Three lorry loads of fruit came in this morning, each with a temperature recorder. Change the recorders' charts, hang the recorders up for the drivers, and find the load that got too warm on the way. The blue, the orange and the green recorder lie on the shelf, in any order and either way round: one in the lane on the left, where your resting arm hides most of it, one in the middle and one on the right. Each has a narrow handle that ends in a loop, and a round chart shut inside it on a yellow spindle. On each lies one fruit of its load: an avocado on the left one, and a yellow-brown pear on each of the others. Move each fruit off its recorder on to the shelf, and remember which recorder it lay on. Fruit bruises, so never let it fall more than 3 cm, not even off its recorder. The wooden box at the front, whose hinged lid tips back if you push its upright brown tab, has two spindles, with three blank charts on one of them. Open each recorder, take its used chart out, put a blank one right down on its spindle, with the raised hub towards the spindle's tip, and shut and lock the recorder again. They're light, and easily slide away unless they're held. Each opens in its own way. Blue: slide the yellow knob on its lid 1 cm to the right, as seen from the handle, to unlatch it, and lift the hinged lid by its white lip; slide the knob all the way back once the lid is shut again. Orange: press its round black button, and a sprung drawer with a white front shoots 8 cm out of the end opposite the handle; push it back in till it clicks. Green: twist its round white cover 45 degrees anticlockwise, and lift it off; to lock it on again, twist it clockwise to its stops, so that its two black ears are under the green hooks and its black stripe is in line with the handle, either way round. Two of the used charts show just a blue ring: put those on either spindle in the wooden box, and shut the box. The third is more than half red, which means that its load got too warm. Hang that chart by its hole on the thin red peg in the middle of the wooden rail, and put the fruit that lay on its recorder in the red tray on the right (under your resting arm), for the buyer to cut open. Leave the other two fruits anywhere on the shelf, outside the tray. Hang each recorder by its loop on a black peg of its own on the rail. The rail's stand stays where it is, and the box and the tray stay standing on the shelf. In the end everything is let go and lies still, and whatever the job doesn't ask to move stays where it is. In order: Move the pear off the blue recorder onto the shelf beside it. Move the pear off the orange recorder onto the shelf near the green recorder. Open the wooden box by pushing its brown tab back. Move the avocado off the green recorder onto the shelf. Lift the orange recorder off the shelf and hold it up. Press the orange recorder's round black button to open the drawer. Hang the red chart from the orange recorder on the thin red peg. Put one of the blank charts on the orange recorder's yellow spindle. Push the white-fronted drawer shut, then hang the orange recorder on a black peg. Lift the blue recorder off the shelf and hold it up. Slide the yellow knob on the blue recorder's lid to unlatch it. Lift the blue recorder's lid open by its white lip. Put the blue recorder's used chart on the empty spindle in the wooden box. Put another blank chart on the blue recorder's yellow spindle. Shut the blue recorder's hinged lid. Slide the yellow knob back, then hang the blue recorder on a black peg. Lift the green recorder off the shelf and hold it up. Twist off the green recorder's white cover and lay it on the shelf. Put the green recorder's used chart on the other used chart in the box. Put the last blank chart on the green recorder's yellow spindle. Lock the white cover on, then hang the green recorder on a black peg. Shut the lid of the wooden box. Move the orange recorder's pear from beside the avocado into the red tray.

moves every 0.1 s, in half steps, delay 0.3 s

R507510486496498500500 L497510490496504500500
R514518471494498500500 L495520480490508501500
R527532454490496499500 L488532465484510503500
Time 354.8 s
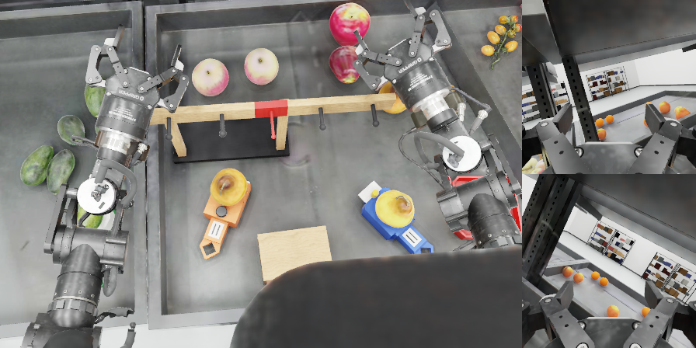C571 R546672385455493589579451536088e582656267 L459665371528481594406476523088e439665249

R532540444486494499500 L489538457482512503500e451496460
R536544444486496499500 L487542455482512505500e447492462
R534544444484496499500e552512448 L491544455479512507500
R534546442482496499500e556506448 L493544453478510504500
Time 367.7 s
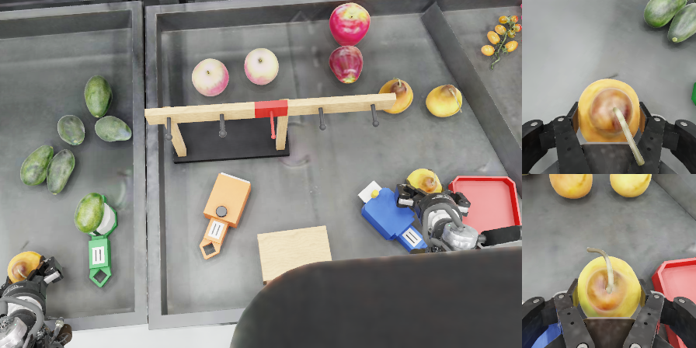C571 R587758338507576565599501488070e588665249 L381756291465576554417501445068e423662216

R496498504 L504500504
R498498504
hold
hold
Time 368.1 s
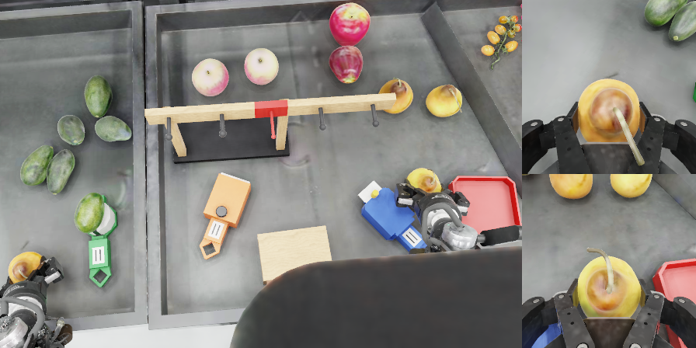C571 R587758338507576565599501489070e587664250 L382756291465576554417501445068e423662217

hold
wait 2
R500500500500500500518 L500500500500498500521
R500500500500500500518 L500500500500498500521
R500500500500500500513 L500500500500500500514
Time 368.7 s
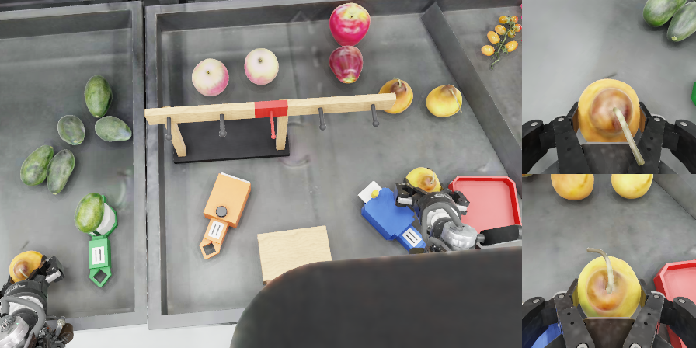C571 R587758339506576565599501489070e587664250 L382756292465576555417502445068e424662217

hold
hold
hold
hold
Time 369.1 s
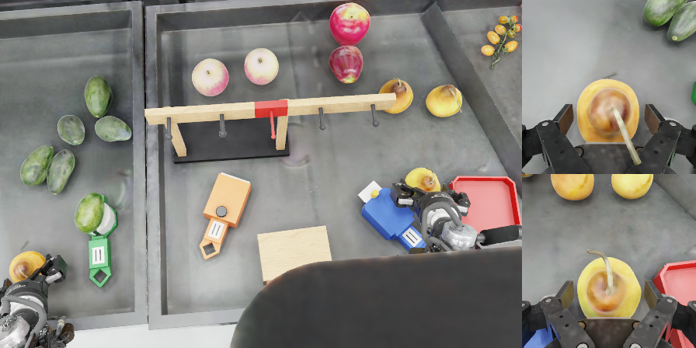C571 R587758339506575565599501489087e587665249 L382756292465576554417502445087e424662217

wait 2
R499492492
R497482484
R503468464
R504456450
R496462446496490500500e555492438
R488474449492478497500e557484456
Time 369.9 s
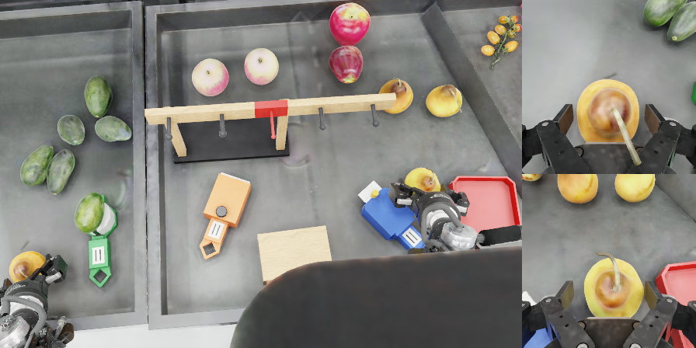C571 R585753336506575566599502489087e591665244 L382756292465576554417501445087e424662217

R485486459492470495500
R476494466492464495500
R472498468490462495500
R472496474492462495500
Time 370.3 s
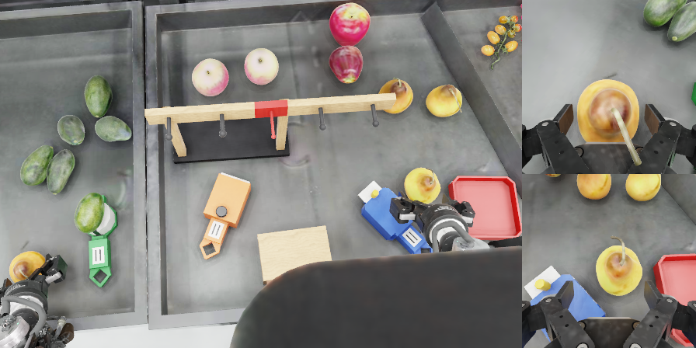C571 R580747327497577563600501503087e600663235 L382756292465576554417501445087e424662217

R468496476494462496500
R468496478494462494500
R466496477494462494500 L502494496
R463494479496462496500 L505490492
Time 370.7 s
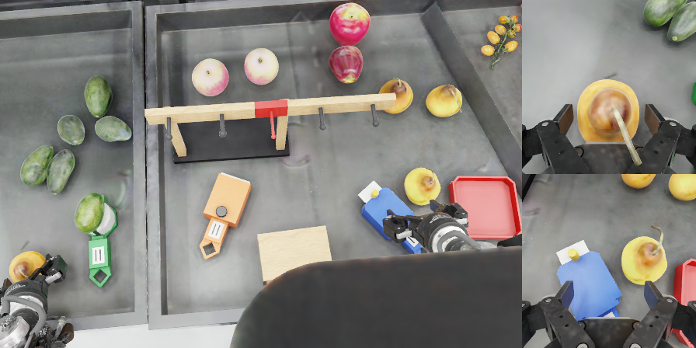C571 R572747320482581555595500531087e607660235 L382756292465576554417501445087e424662216

R461494479496462496500 L513474481
R461496481496462496500 L520460469
R463494483498464498500 L530450470498504496500
R467494486498468498500 L538446477496508496500
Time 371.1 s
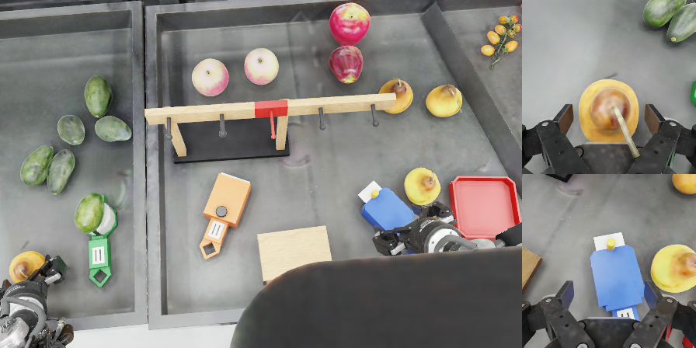C571 R563747314470584545582499557087e610657239 L383753290465576554417501444087e423660212

R479496490500476498500 L529454486496508498500
R478496492500478498500 L536464507494514494500
R477498486498476498500 L544462527495520490500
R475496488498476500500 L547456537497522490500
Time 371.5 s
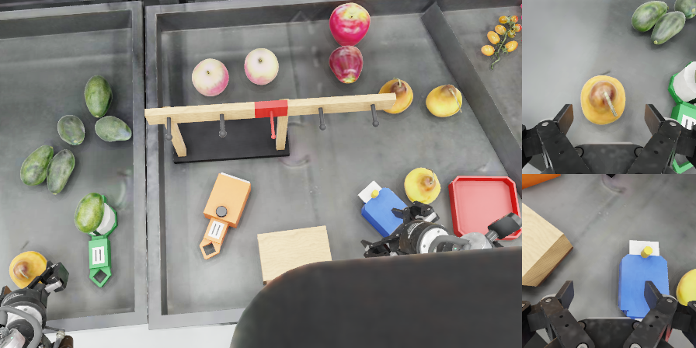C571 R555746309461585535567499575087e612655244 L389743286468578554415502448087e422656203

R477496490500474500500 L547466543497522490500
R475496488500474498500 L548476552497524490500
R475496488498476498500 L550478558499524490500
R475496488498476500500 L544480557499520490500
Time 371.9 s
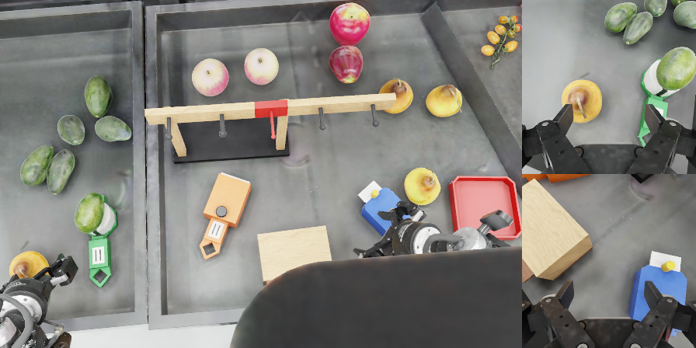C571 R550746305456586526552500586087e612653248 L398737292482582554409506460087e418653203

R476496492500480500500 L536486551497518492500
R482498495500484500500 L529490542496516494500e471490546
R484498495500486500500 L524492534496512494500e469486540
R488498495500490500500 L512494527498510498500
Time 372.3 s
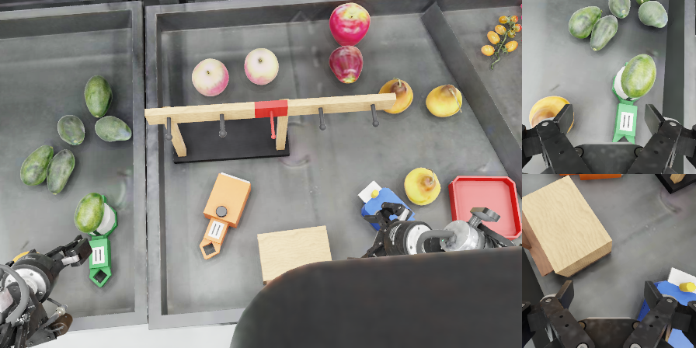C571 R545746302453587517537501593087e611652253 L407734302496585553404512474087e413653210

R490498497500494500500 L511496521500506498500
R494500498500494500500 L513498515498504498500
R494500496500494500500 L513498513496506498500e480484525
R494500496500494500500 L513498515498506498500e476480528
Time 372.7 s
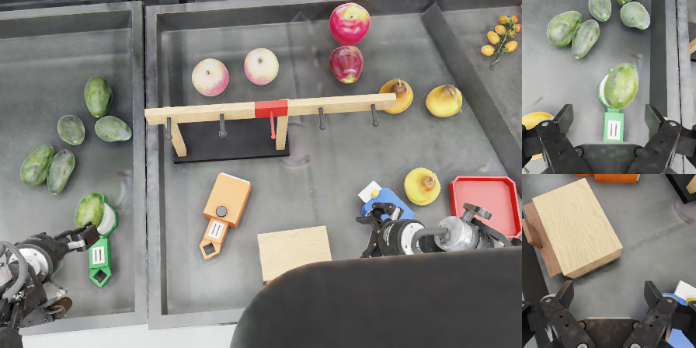C571 R542745300452587514529501596087e610651255 L410733307502586552403514480087e409651217

R492500495500494500500e499490518 L503496516498506500500
R492500497500494500500e499488520 L507496515
R500496506 L509496513498504498500
R502498506 L508500505e489488515
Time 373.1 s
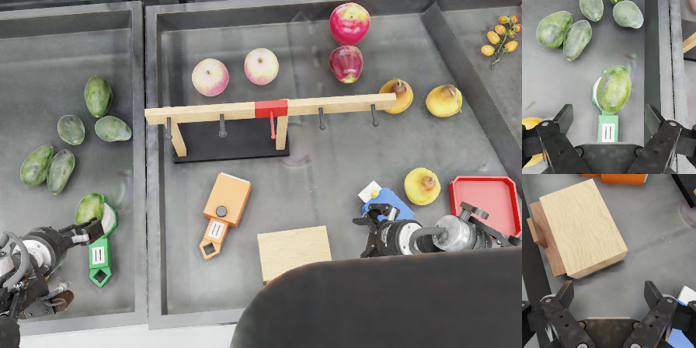C571 R541746298451586510525502597087e609651256 L412733310505587550403515483087e406649221

L504500502e489488509
hold
hold
hold
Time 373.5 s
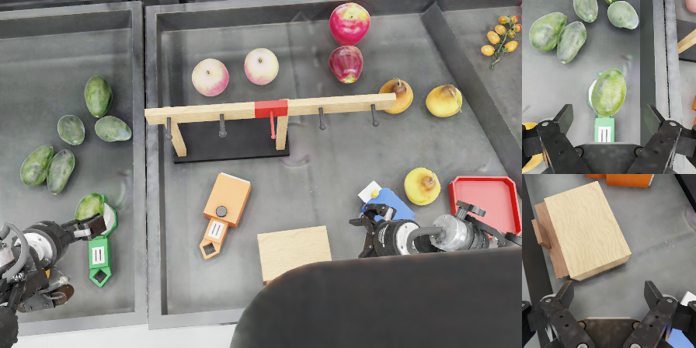C571 R540745299451587510523502597087e609650258 L413732311506587549403516484087e405648223

hold
R500500500500498500495 L502500500500500500495
R500500500500498500495 L502500500500500500495
R500500500500500500490 L502500500500500500495
R500500500500500500490
R500500500500500500490
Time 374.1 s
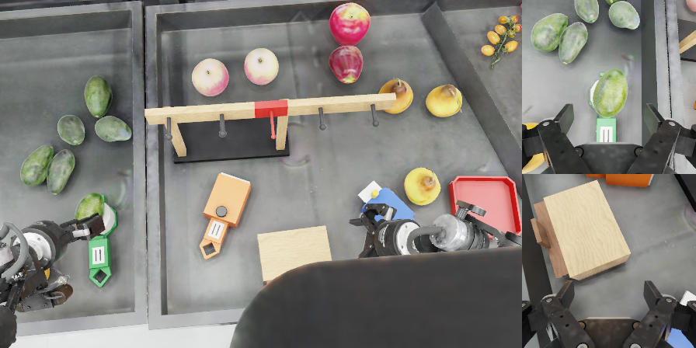C571 R540745299451587510523501597084e609650258 L413732311506587549402516484083e405648223

R500500500500500500490
R500500500500500500490
R500500500500500500490
R500500500500500500490
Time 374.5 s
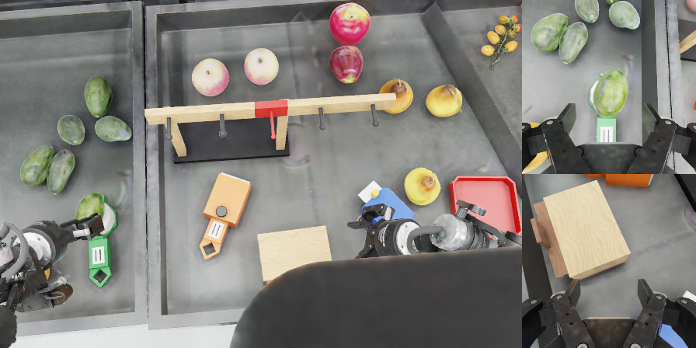C571 R541745299451587510523501597070e609650258 L413732311506587549402515484081e405648223

R500500500500500500490
R500500500500500500490
R500500500500500500490
R500500500500500500490
